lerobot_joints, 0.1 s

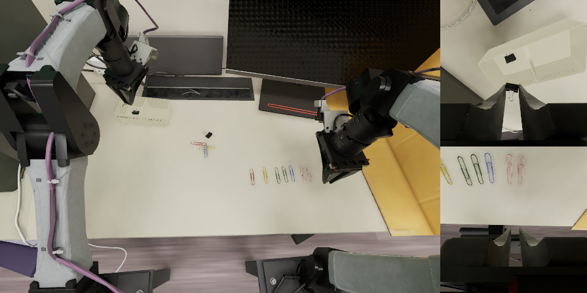R joints -16 88 62 -65 0 -16, 206 -300 97, -1 0 -100, 0 -100 0, 13. L joints -3 145 143 -80 1 29, 488 215 82, 14 -3 -99, -53 -85 -5, 20. Camera 57 -5 544, 48 -8 -87, -7 -100 5
{"right_j1.pos": -16.0, "right_j2.pos": 87.6, "right_j3.pos": 62.0, "right_j4.pos": -65.3, "right_j5.pos": 0.1, "right_j6.pos": -16.0, "right_grip.pos": 15, "left_j1.pos": -3.2, "left_j2.pos": 145.5, "left_j3.pos": 143.5, "left_j4.pos": -79.8, "left_j5.pos": 1.1, "left_j6.pos": 28.7, "left_grip.pos": 23}

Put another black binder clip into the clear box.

{"right_j1.pos": -16.0, "right_j2.pos": 87.6, "right_j3.pos": 62.0, "right_j4.pos": -65.3, "right_j5.pos": 0.1, "right_j6.pos": -16.0, "right_grip.pos": 16, "left_j1.pos": -0.8, "left_j2.pos": 148.6, "left_j3.pos": 145.4, "left_j4.pos": -79.2, "left_j5.pos": 3.7, "left_j6.pos": 24.4, "left_grip.pos": 9}
